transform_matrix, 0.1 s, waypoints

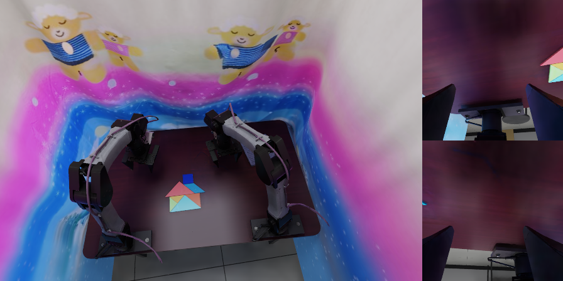R 279 -134 104, -5 -2 -100, 22 -98 1, 84. L 283 237 114, -2 1 -100, -25 -97 0, 85. Camera -162 -41 1000, 53 -3 -85, -10 -100 -2
right matrix: 0.974 0.222 -0.049 0.279 0.221 -0.975 -0.018 -0.134 -0.052 0.007 -0.999 0.104; gripper: 0.084
left matrix: 0.969 -0.247 -0.022 0.283 -0.247 -0.969 0.008 0.237 -0.023 -0.002 -1.000 0.114; gripper: 0.085

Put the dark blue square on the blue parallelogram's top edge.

right matrix: 0.953 0.303 -0.018 0.280 0.303 -0.953 -0.006 -0.186 -0.019 0.000 -1.000 0.117; gripper: 0.085
left matrix: 0.967 -0.255 -0.026 0.283 -0.255 -0.967 0.007 0.236 -0.027 0.000 -1.000 0.113; gripper: 0.084
